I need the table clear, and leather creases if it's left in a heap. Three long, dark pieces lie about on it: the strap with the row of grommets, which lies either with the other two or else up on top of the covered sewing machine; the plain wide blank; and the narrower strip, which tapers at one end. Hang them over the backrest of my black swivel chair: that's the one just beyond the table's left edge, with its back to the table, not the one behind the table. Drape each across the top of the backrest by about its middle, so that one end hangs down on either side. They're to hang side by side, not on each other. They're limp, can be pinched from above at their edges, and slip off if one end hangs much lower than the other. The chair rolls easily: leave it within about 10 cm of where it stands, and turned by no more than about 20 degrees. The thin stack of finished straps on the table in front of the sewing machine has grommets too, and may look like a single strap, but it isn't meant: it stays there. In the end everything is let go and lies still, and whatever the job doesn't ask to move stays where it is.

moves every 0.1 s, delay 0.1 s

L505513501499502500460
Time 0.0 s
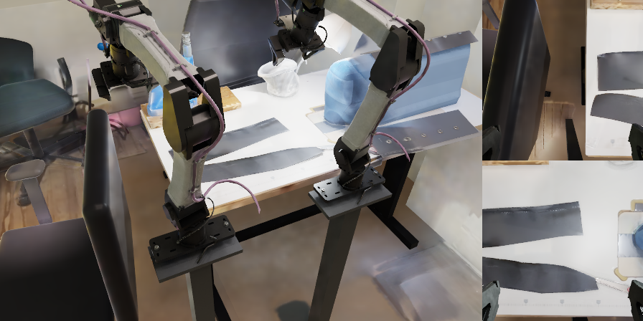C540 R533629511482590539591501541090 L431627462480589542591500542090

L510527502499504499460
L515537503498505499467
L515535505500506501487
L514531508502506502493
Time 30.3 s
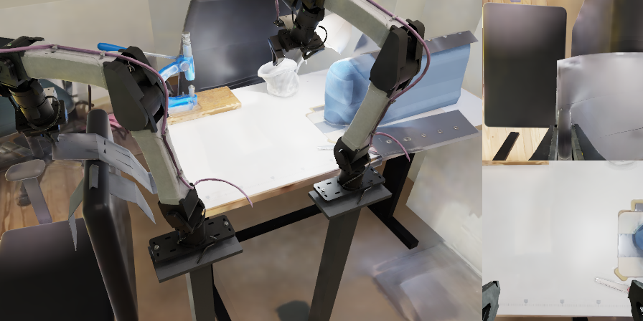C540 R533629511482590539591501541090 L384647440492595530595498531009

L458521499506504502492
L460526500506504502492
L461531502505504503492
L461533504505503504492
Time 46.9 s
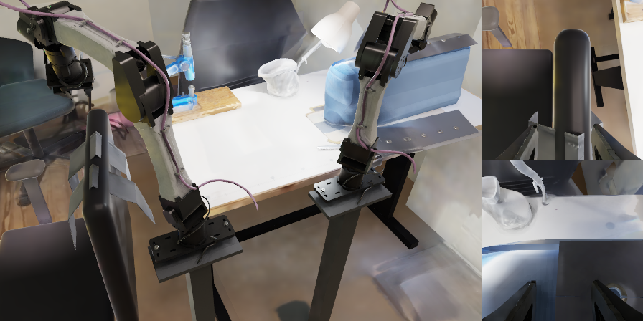C540 R602641548465556575591502541038 L396634472489590542596499527037

hold
R500500499499500500462
R500500499499500500462
R501500500499500500483
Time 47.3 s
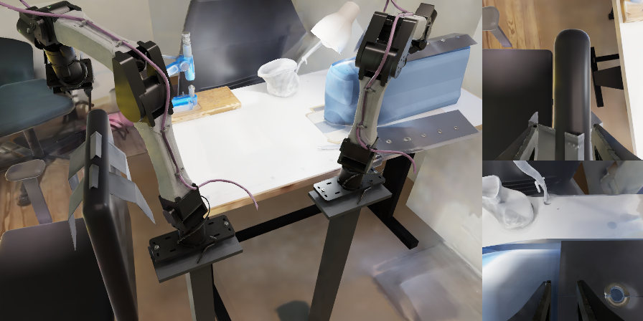C540 R602642548464556574591503542013 L396634472489590542596499527037

R501500500500500499492
R501499501500501499492
R501499501500501499492
hold
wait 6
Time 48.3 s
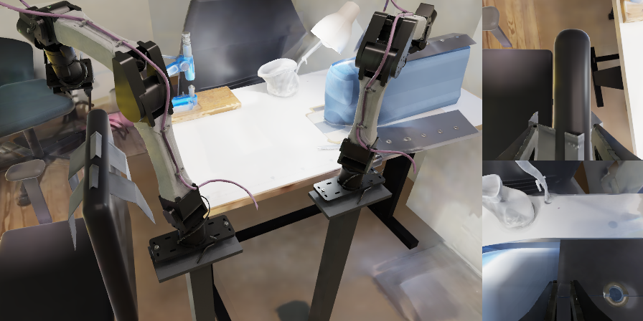C540 R602642548464557574591502542008 L396634472489590542596499527037

hold
hold
hold
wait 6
R506485494501502500492
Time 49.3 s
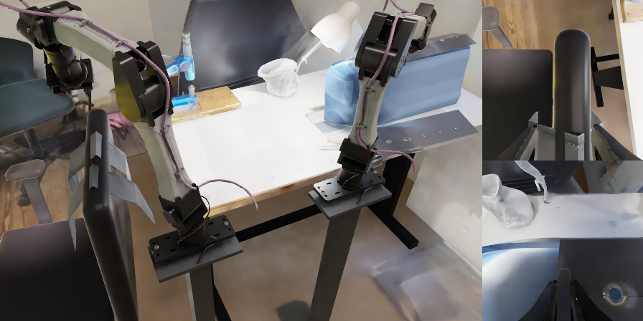C540 R602642548465557574591502541008 L396634472489590542596499527037

R510471488501504500492
R513458483502506500492
R514452478502507501492
R509467482501505501492
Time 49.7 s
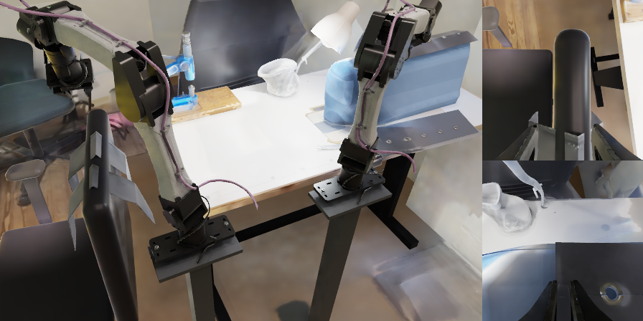C540 R604633546468556576592500539008 L396634472489590542596499527037

R504485488499502503492
R499500493498500504492
R500503496498500504492
R501501498
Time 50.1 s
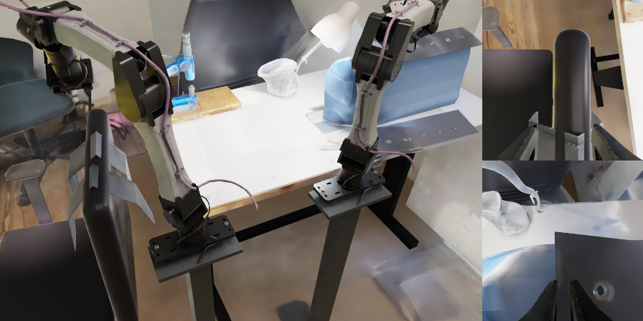C540 R605627542471556577594501535008 L396634472489590542596499527037

hold
hold
hold
R499499502
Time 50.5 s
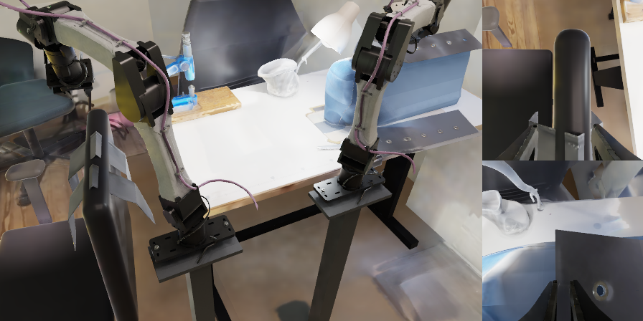C540 R606627542471556577594502534008 L396634472489590542596499527037

R499499502
R499499502
R499499502
R500498501
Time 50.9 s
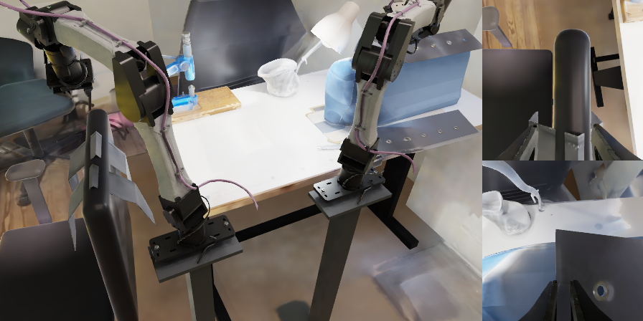C540 R606627542470556577594503535008 L396634472489590542596499527037

R500498501
hold
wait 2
R506479489501505499492
R512458478502511499492
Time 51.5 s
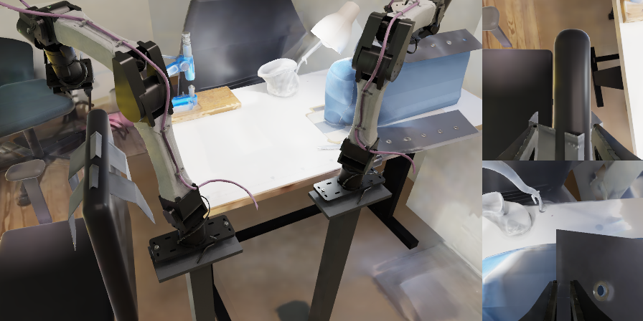C540 R606626542470556577594503535008 L396634472489590542596499527037

R511441466503518499492
R503435458503522500492
R490441455502525501492
R486448457501528502492
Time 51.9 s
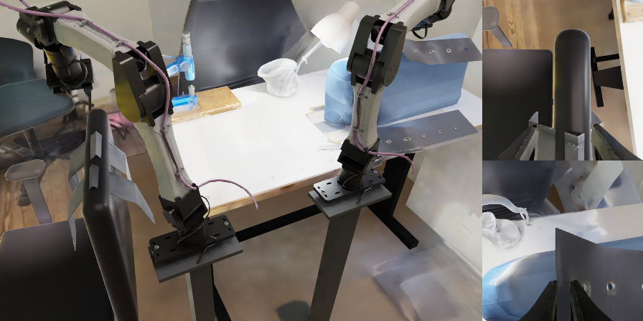C540 R609605532486550586598498518008 L396634472489590542596499527037

R485457459501529504492
R486460462501530504492
R482469466500523503492
R479476468500517502492
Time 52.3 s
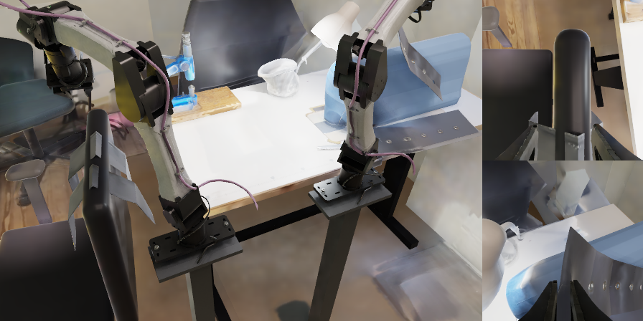C540 R601589521505546589600499495008 L396634472489590542596499527037

R488489476499512502492
R484497477498506501492
R479499478498501500492
R469499477499495499492
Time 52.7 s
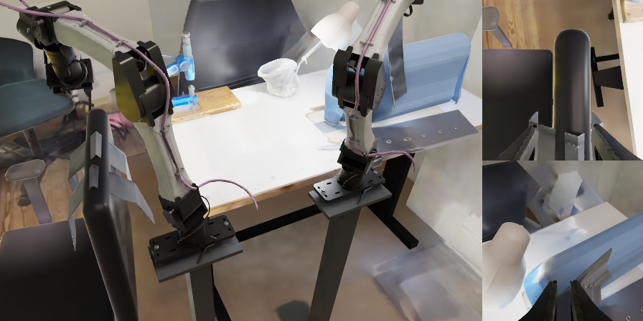C540 R595586515508547588600502490008 L396634472489590542596499527037

R464497475500492498492
R462498474501490497492
R462499475501488498492
R463501479500488498492
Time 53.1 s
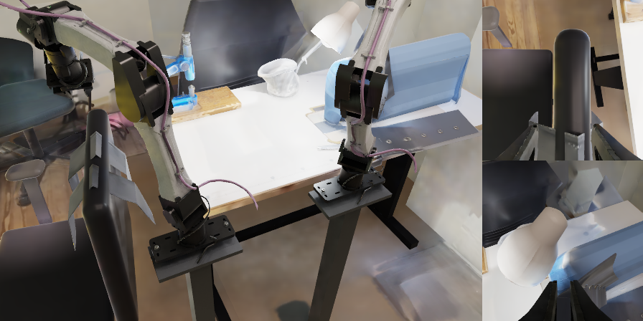C540 R582585508497547588600502503008 L396634472489590542596499527037

R463502482500488498492
R463503492500488497492
R468505501500492497492
R477507516499497497492
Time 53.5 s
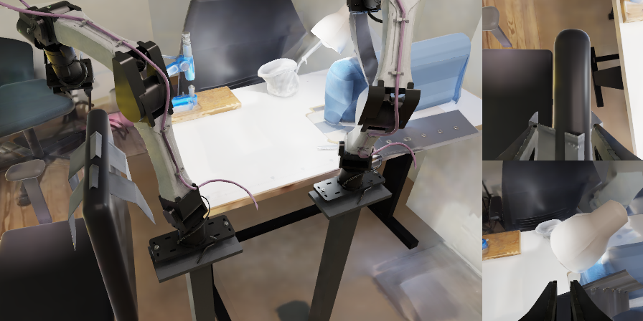C540 R562587501473549583595502530008 L396634472489590542596499527037

R484506529501501497492
R489503542503504498492
R486504548503502498492
R482502548504499498492
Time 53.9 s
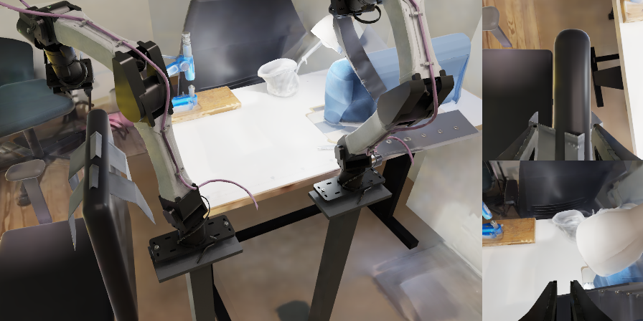C540 R556592507470555578594502535008 L396634472489590542596499527037

R479499547506497498492
R475499540507496498492
R470502536508496499492
R466504526509498499492
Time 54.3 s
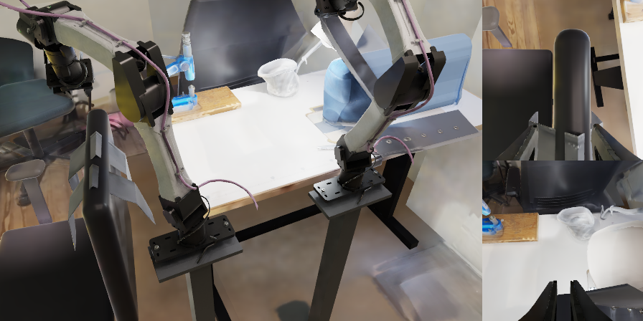C540 R548598518467562571592502540008 L396634472489590542596499527037

R463507520509501500492
R461508515510503501492
R460508513510505503492
R461509511510506505492
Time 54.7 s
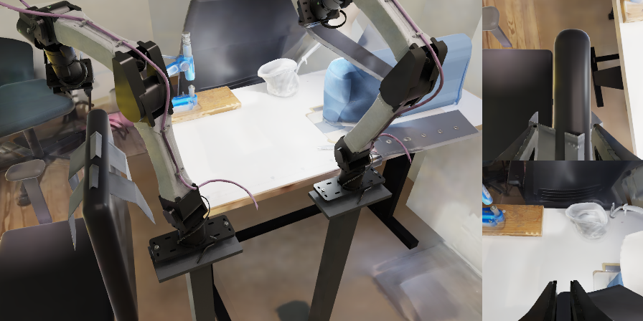C540 R538607519470565570590496543008 L396634472489590542596499527037

R460509510510506507492
R463513509509506507492
R470518507508508505492
R477521505507510504492
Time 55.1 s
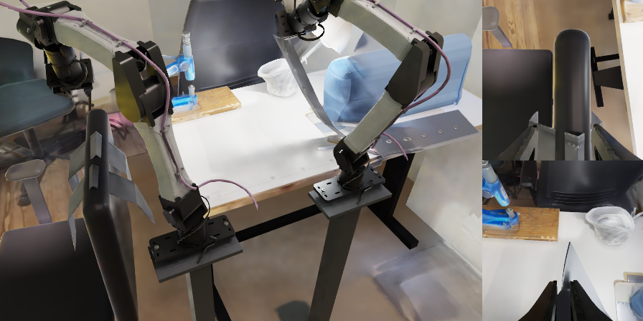C540 R523614517465562570589499546008 L396634472489590542596499527037

R478522504507510503492
R478522505507510503492
R478523504507510503492
R478523504507510503492
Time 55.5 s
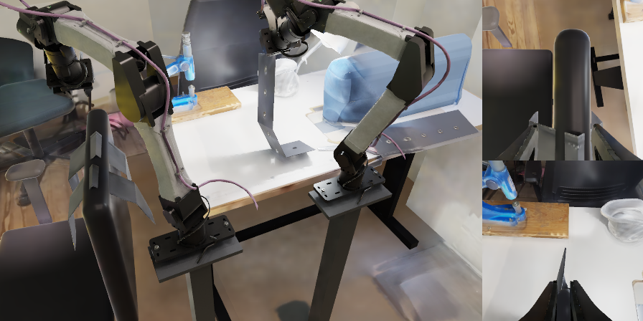C540 R515623515466562571589499545008 L396634472489590542596499527037

R478523503507510503492
R477523503507510503492
R477523503507509503492
R477524503507509503492
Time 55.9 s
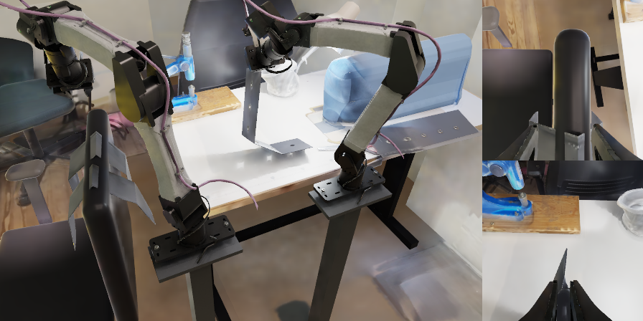C540 R506634513467562571590498543008 L396634472489590542596499527037

R478524502508509503492
R477524501508509503492
R477524501507508503492
R478524501507508503492
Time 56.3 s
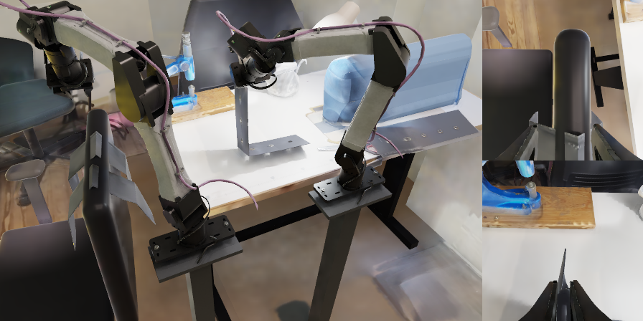C540 R495646510469562572591498542008 L396634472489590542596499527037

R478524501507508503492
R479527500507508502492
R478527499507508502492
R478526499507508502492
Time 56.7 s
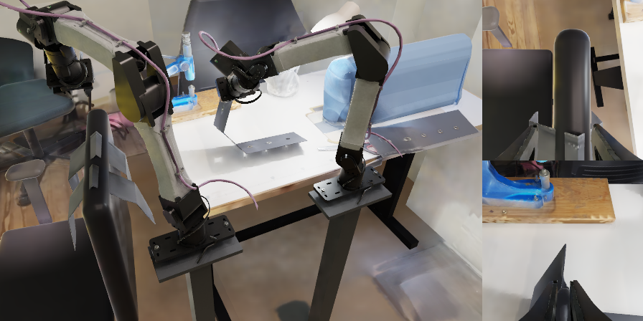C540 R486656508469562572591498541008 L396634472489590542596499527037

R478525499507508502492
R476522499507507503492
R473517499508507504492
R471514499508507505492
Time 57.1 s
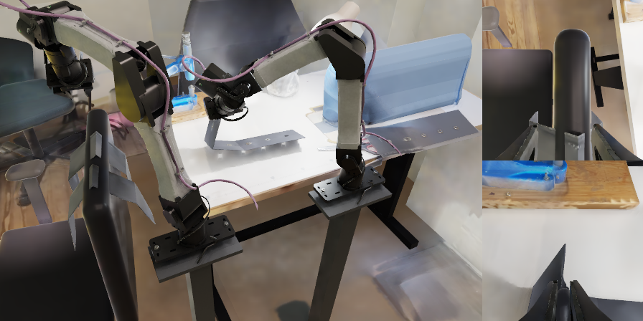C540 R478669505472564572592496539008 L396634472489590542596499527037

R471514499508507504492
R471516498508506504492
R473527496506505502492
R478535496505505498493
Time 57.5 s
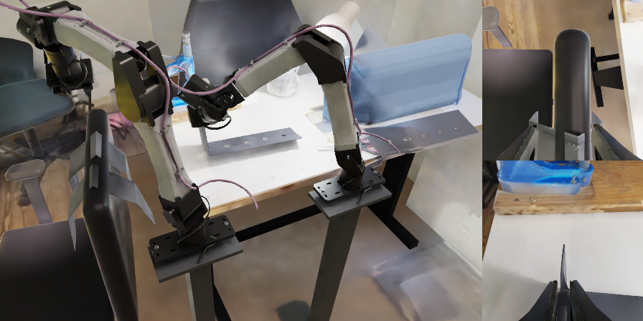C540 R464671502466559574592503539008 L396634472489590542596499527037

R483540497505506495493
R488541501505507493493
R487536499506507494493
R484525498506506497493
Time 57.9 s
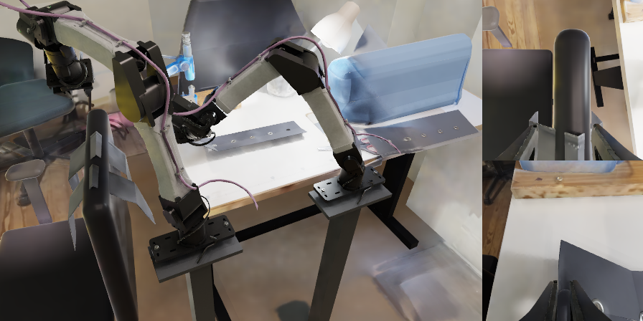C540 R455686500470561573592501538008 L396634472489590542596499527037

R484516496507505498493
R487511496507505499493
R495505500507505499493
R498505501507505498493
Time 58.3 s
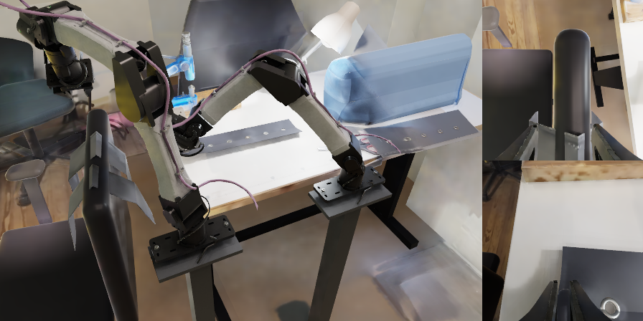C540 R448691498470561573593501537008 L396634472489590542596499527037

R499504501507504498493
R498505500507504498493
R499506499507504497493
R500505499507504497493
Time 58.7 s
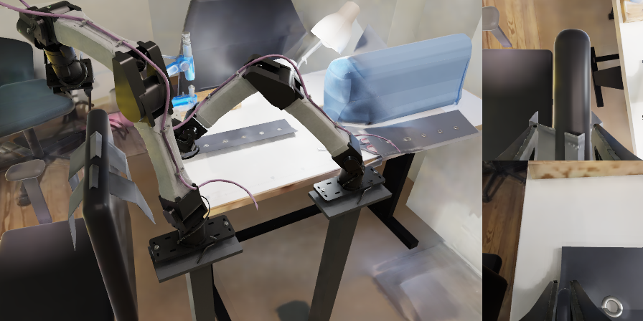C540 R445694497470561574593501537008 L396634472489590542596499527037

R500504500507504498493
R502504500507504498493
R501504500507503498493
R503503501507503497493
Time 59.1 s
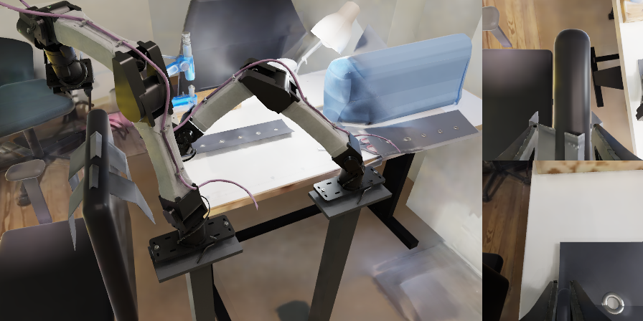C540 R443696497470561574593501536008 L396634472489590542596499527037

R505501501507503497493
R506499501507503498493
R506499502507503498493
R506499501507503498493
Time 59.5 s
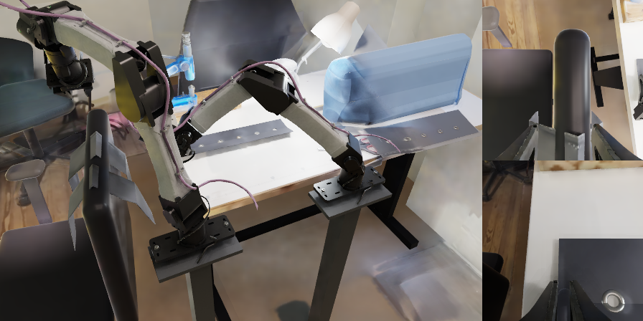C540 R443696497471561574593501536008 L396634472489590542596499527037

R506499502507503498493
R506499502506503498493
R506499503505503498493
R505499504504503499493
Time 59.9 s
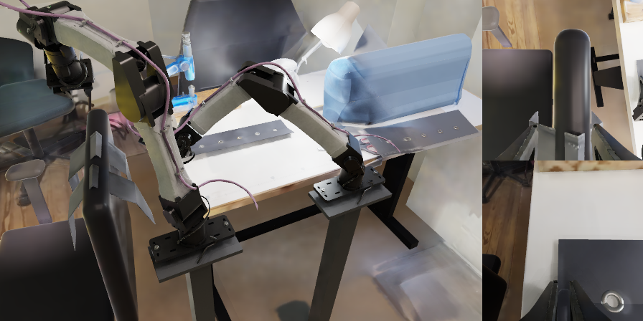C540 R443696496472558576593498536008 L396634472489590542596499527037

R504499504503502499493
R503500502
R502500501
hold
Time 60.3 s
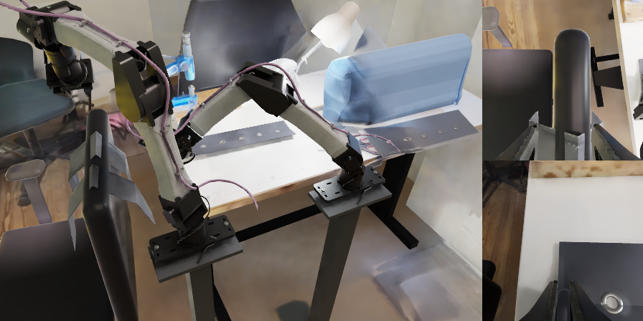C540 R444695497474556578594497534008 L396634472489590542596499527037

hold
hold
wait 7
R501501500499500500530
R501501500499500500530
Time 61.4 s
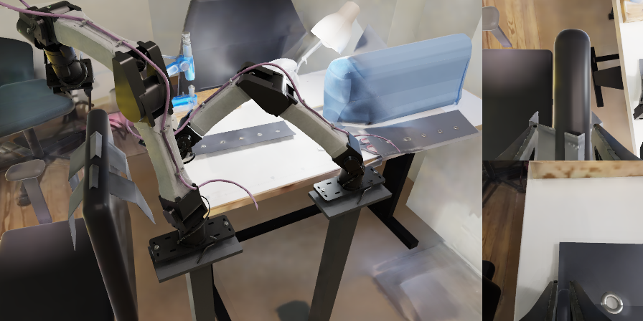C540 R444696497474556578594497534013 L396634472489590542596499527037

R500501500499500500523
hold
hold
hold
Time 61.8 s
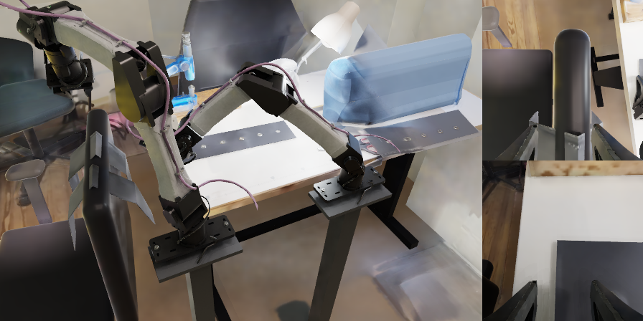C540 R444696497474557578594496534036 L396634472489590542596499527037

hold
hold
hold
hold
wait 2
